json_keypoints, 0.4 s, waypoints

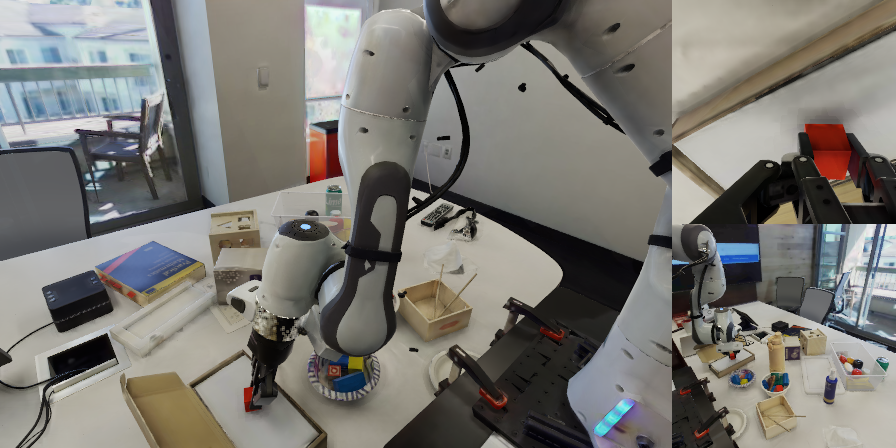R 435 346 70, 12 24 -96, -89 45 0, 29. Camera 30 523 648, 66 -58 -47, -65 -76 2
{"arm": {"points": [420.5, 317.3, 185.4, 456.8, 335.3, 69.8, 412.8, 357.3, 69.8]}}

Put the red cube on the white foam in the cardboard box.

{"arm": {"points": [420.7, 317.7, 181.2, 444.1, 342.2, 65.7, 425.9, 351.3, 65.7]}}
